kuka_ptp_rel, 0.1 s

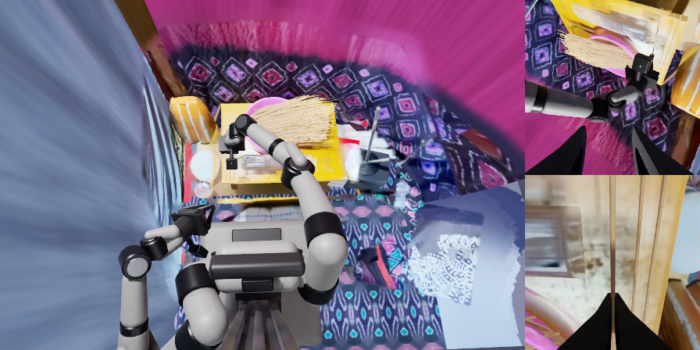R joints -57 -10 -66 -39 -51 -44 -61, 470 99 47, 1 -1 -100, -3 100 -1, 2. L joints -150 148 -128 -146 -57 -68 -28, 171 148 332, 64 -45 -62, 12 86 -50, 36. Camera -5 -4 1196, 31 -1 -95, -1 -100 1

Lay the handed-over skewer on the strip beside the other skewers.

R: PTP_REL {A1 2.01, A2 -2.25, A3 4.88, A4 3.21, A5 -7.11, A6 -1.49, A7 1.40}
R: GRIP(1.8)
L: GRIP(36.6)
